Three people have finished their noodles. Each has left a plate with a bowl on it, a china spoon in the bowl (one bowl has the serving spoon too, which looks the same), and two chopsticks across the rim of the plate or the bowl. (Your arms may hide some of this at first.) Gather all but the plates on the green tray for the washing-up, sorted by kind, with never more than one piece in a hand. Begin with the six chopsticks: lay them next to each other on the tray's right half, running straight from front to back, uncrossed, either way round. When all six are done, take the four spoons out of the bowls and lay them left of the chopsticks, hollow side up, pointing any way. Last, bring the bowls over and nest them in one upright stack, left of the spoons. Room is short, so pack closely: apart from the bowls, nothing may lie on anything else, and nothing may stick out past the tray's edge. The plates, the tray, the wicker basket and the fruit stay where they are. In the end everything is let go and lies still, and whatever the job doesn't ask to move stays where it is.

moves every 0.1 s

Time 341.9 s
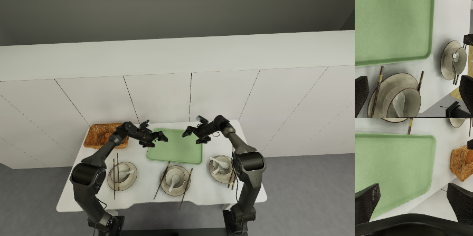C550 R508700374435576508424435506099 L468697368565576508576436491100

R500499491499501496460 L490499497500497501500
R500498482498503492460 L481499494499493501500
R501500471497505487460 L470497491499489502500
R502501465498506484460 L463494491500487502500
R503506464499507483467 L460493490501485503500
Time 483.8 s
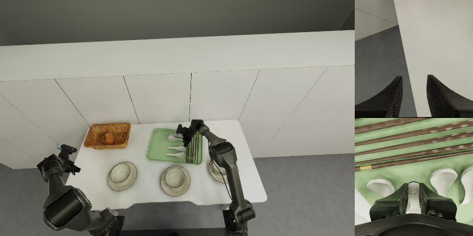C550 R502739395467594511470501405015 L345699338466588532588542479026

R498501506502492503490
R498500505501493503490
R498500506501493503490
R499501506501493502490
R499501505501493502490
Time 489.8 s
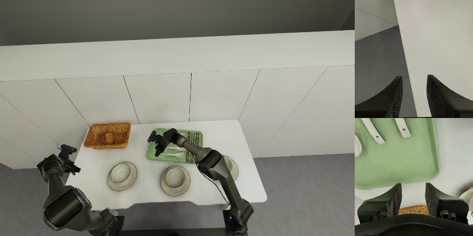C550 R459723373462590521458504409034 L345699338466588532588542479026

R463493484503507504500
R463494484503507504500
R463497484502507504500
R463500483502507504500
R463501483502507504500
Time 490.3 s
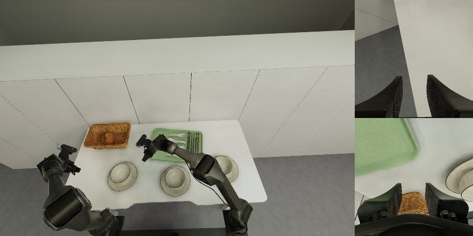C550 R444719365458587527450503414034 L345699338466588532588542479026

R463501483502507504500
R463500483502507505500
R463500483502507505500
R463501483502507505500
R462501483502506506500
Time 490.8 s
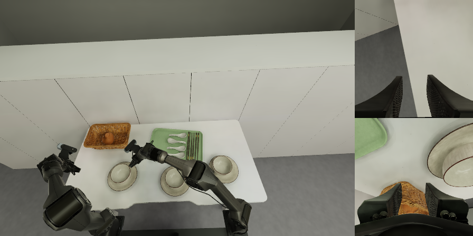C550 R428718356454583533442500419034 L345699338466588532588542479026

R464502482501506505500
R477504488501504503500
R480506490501504502500
R481506491501504502500
R481506492501504502500
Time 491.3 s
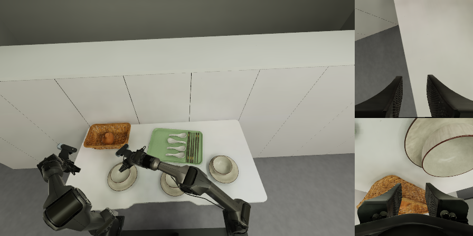C550 R417718351451579536437496423034 L345699338466588532588542479026

R486506493
R492511495
R497515499
R499517501
R498517501
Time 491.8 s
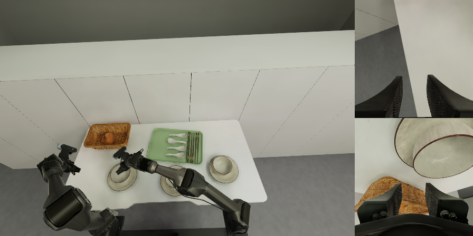C550 R414720349451579536435495424034 L345699338466588532588542479026

R498517501502500500500
R498517501
R498516500
R497511500
R498508500
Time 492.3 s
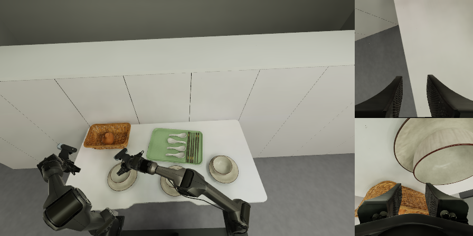C550 R414724349450579537435494424034 L345699338466588532588542479026

R498507500
R499507500
R499507500
R499507500
R499507500
R499506500
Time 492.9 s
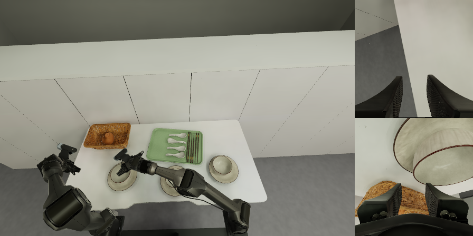C550 R414725349450578537435495424034 L345699338466588532588542479026

R500504499
R500502500
hold
hold
hold
R499511500
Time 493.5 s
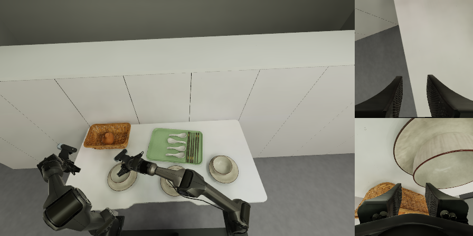C550 R414726349451579538435496424034 L345699338466588532588542479026

R498522500
R498526499
R499525499
R500515499
R500505500
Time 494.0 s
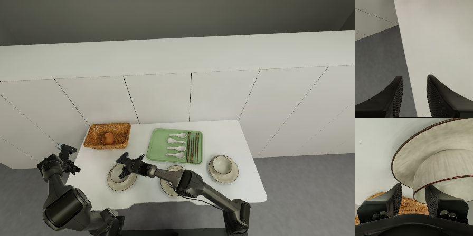C550 R414734349451579538435496424034 L345699338466588532588542479026

hold
hold
hold
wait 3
R500499500499500500465
R500499500500500500465
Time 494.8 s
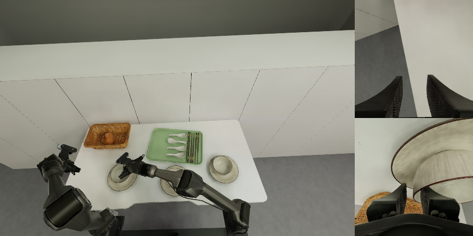C550 R414734349451579538435496424013 L345699338466588532588542479026

R500499500500500500480
hold
hold
hold
R499489500
R499478501500500501496
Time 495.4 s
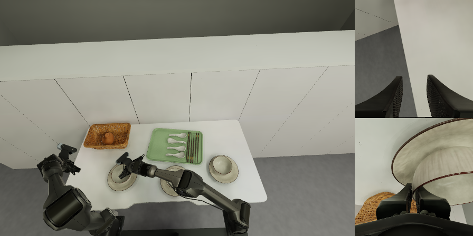C550 R414734349452579538435497424005 L345699338466588532588542479026

R506469507
R510462512500501503496
R516458519500501505496
R522460526501501505496
R527467530501501504496
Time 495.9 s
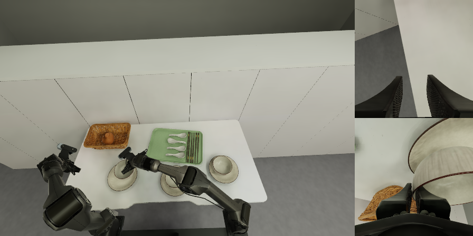C550 R421726353453580537435497424005 L345699338466588532588542479026

R527472530502501504496
R526475529502500504496
R525476529502500505496
R526478530502500505496
R527479530502501505496
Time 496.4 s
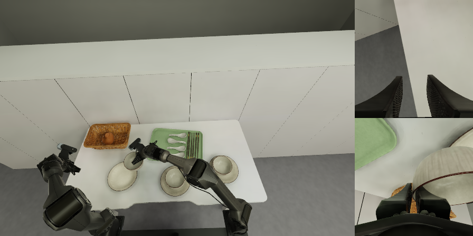C550 R434723365454581537435498424005 L345699338466588532588542479026

R527481530502501505496
R527482530502501505496
R527484531502500505496
R527486531502500505496
R527488531502501505496
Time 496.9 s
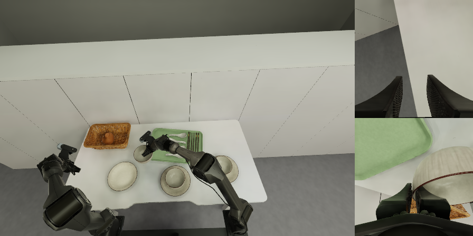C550 R446723376453581536435497424005 L345699338466588532588542479026

R527489531502501505496
R527492530503501504496
R527493530503501504496
R517491522503501504496
R514492519503501504496
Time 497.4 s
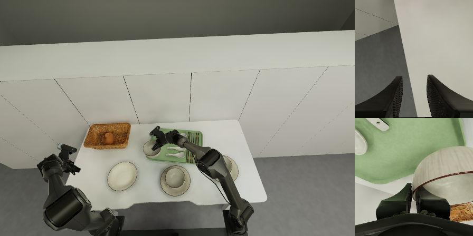C550 R458725386453581536435497424005 L345699338466588532588542479026

R513495519502502504496
R512497518502501504496
R509496514502501503496
R507500512502502503496
R505503510501502503496
